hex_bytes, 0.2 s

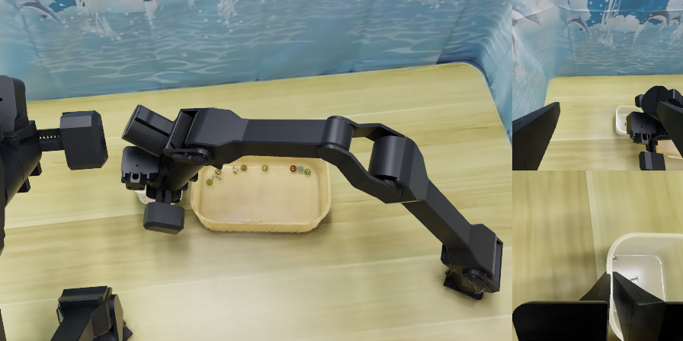R -186 866 423, -49 87 4, 0 -5 100, 0. L -271 561 365, -7 61 79, 100 1 9, 86. Camera 935, -1 88 47, 100 1 0

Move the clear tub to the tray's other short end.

7E37FE830800800800FFF800800800800800800000
